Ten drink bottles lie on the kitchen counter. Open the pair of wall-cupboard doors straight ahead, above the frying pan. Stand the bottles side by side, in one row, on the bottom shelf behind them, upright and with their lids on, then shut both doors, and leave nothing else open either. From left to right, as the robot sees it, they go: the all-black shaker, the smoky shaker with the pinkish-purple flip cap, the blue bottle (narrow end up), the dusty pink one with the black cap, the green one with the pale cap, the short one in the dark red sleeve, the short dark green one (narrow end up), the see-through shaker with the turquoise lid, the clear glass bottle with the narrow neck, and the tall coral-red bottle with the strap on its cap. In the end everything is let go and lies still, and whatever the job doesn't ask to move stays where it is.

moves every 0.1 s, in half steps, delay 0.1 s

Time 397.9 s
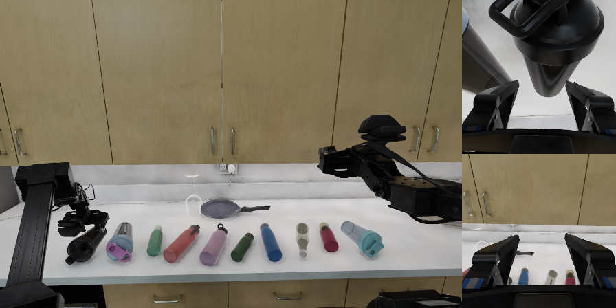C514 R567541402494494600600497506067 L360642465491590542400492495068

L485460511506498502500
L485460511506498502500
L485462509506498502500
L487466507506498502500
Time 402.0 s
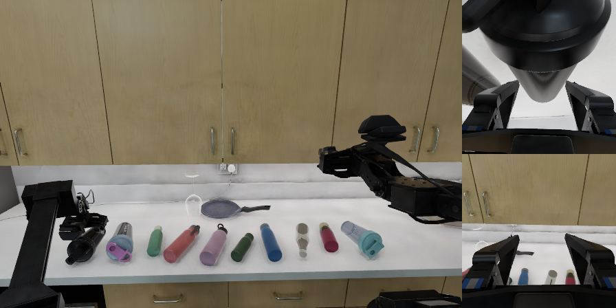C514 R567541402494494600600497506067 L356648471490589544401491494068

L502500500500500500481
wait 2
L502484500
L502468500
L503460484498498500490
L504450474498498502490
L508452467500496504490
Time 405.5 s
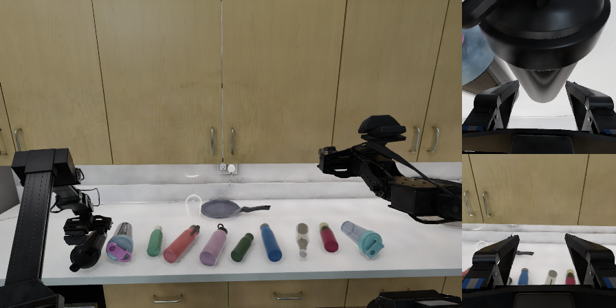C514 R567541402494494600600497506067 L366643457485589543402491484068

L498532498
L502540496
L502540494
L502536494
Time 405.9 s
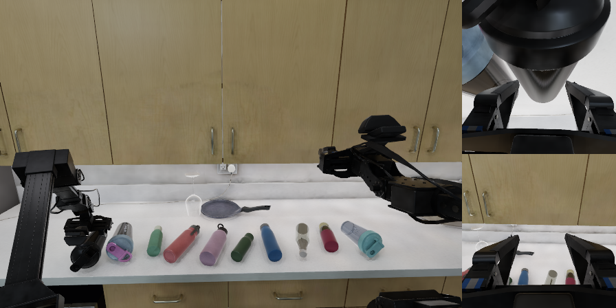C514 R567541402494494600600497506067 L365644458485589544402491484068

L502532494
L502528494
L503528492
L503528492
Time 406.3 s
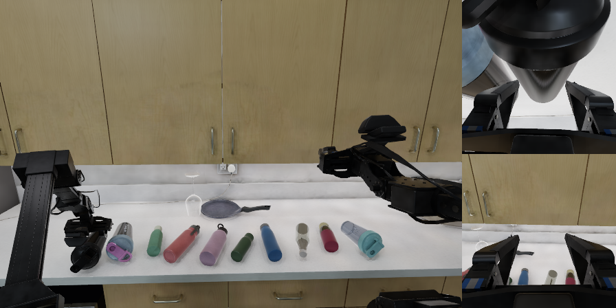C514 R567541402494494600600497506067 L365645458485589544402491484068

L502522494
L500512498
L500506500
hold
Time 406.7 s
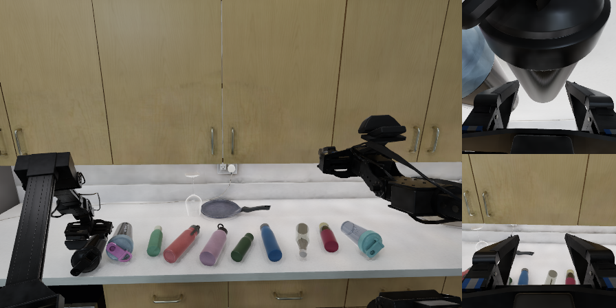C514 R567541402494494600600497506067 L366648457485589543402491484068

hold
hold
hold
R491500511498496500462 L500502498500500500514
R484500525496494500462
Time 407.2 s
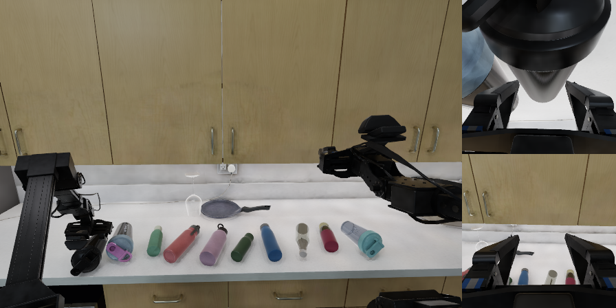C514 R566541402494494600600497506061 L366648457485589543402491484068

R475498538496490500475
R469492544498488500494
R462492551498488500500
R458492555498486500500
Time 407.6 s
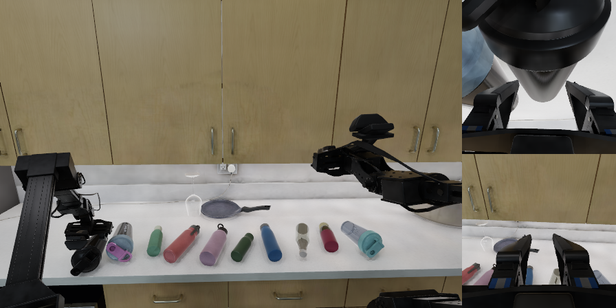C514 R562542409488499599599498512030 L366648458485589543402491484068

R451492563496484500500
R451492567496484500500 L500502496
R465488546500490500500
R465490546500490500500 L502478502
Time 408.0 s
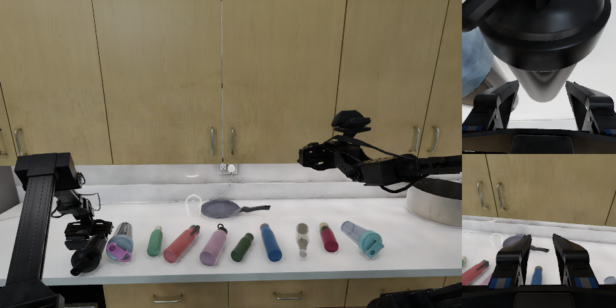C514 R555544418480503598598498520030 L366648457485589543402491485068

R458488553502488502500 L504458502
R467490544502490502500 L504456504
R463490545502488502500 L507432515504508506500
R458490553502488500500 L514416521505516512500
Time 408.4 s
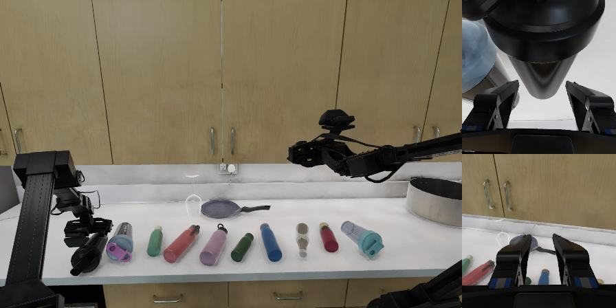C514 R548545427474505596596499527030 L366644457486590542401491485068

R463490543502490500500 L514420523507514513500
R459490545502488502500 L526420528509520515500
R454490553502486502500 L532420528510528521500
R463486541504490502500 L524430524509524517500
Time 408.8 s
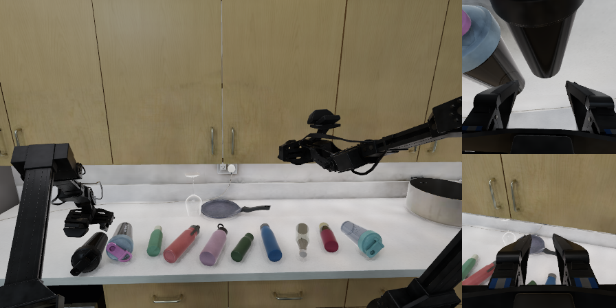C514 R542546435468507594595499532030 L368635459484588545401484495068

R461488543504490502500 L528432526509526519500
R454488553504488502500 L532430526510528523500
R463486541504490502500 L526440522511522519500
R461486543504490502500 L530440524511526519500
